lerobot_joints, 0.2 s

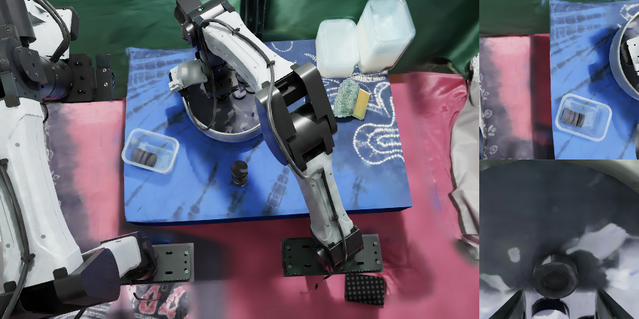R joints 31 130 111 -72 0 -75, 379 25 63, 0 0 -100, 96 26 0, 45. L joints 12 77 97 -83 6 11, 277 239 306, 46 -1 -89, -2 -100 1, 98. Camera -46 -12 869, 30 0 -95, -5 -100 -1
{"right_j1.pos": 30.7, "right_j2.pos": 129.6, "right_j3.pos": 111.3, "right_j4.pos": -71.6, "right_j5.pos": -0.3, "right_j6.pos": -74.7, "right_grip.pos": 46, "left_j1.pos": 11.7, "left_j2.pos": 77.3, "left_j3.pos": 97.3, "left_j4.pos": -83.4, "left_j5.pos": 6.3, "left_j6.pos": 11.1, "left_grip.pos": 100}

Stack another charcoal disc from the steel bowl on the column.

{"right_j1.pos": 30.8, "right_j2.pos": 130.5, "right_j3.pos": 109.4, "right_j4.pos": -70.1, "right_j5.pos": -0.1, "right_j6.pos": -74.2, "right_grip.pos": 47, "left_j1.pos": 11.7, "left_j2.pos": 77.3, "left_j3.pos": 97.3, "left_j4.pos": -83.4, "left_j5.pos": 6.3, "left_j6.pos": 11.1, "left_grip.pos": 100}
